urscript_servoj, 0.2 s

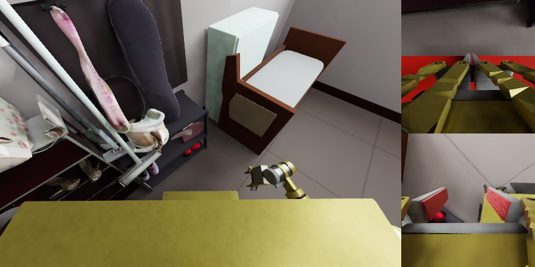R joints -111 93 -117 112 -6 -84 -65, 298 -298 -287, 13 16 -98, -99 3 -13, 70. L joints -53 -85 108 -58 -99 -28 51, 33 520 -534, 34 27 -90, 61 -80 -1, 0. Torso joints 11. Base. Camera 63 -2 597, 55 0 -83, -1 -100 0
servoj([-1.9339, 1.6212, -2.0477, 1.9582, -0.1108, -1.4603, -1.1370]) # right
rq_move(39) # right
servoj([-0.9195, -1.4788, 1.8816, -1.0077, -1.7346, -0.4813, 0.8853]) # left
rq_move(255) # left
set_torso([0.011])
set_base([0.000, 0.000, 0.0000])

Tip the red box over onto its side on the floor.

rq_move(35) # right
servoj([-0.9232, -1.4769, 1.8808, -1.0067, -1.7400, -0.4799, 0.8891]) # left
